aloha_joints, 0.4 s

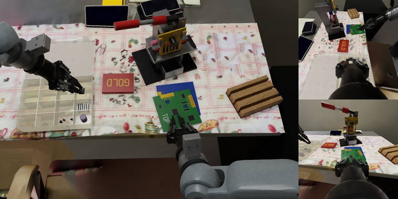R joints -4 46 -73 114 79 13 68, 500 -100 16, 85 5 -53, 5 -100 -2, 16. L joints 138 57 -71 -56 -66 -6 60, 596 201 65, -1 -50 -86, -100 -1 1, 19. Camera 111 13 876, 47 -3 -88, -7 -100 0
[2.407, 0.990, -1.242, -0.975, -1.157, -0.103, 1.043, 0.19, -0.072, 0.802, -1.276, 1.993, 1.386, 0.222, 1.183, 0.16]

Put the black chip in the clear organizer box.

[2.439, 1.001, -1.242, -0.955, -1.155, -0.117, 1.024, 0.00, -0.079, 0.800, -1.281, 1.989, 1.401, 0.214, 1.185, 0.16]
